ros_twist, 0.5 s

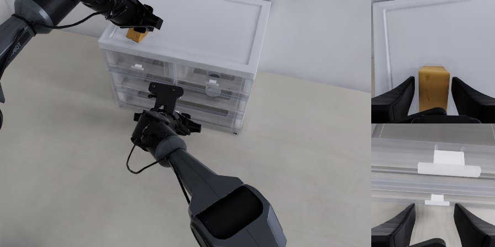R 461 82 30, 65 2 -76, 5 -100 2, 50. L 544 177 257, 61 -15 -78, -22 -97 1, 48. Camera 33 -78 692, 53 16 -83, 28 -96 0

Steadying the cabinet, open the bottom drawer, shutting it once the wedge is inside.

right_twist: {linear: {x: 0.002, y: -0.001, z: -0.001}, angular: {x: 0.01, y: 0.00, z: 0.00}}
right_gripper: {position: 0.034}
left_twist: {linear: {x: 0.000, y: 0.000, z: -0.001}, angular: {x: 0.00, y: 0.00, z: 0.00}}
left_gripper: {position: 0.050}
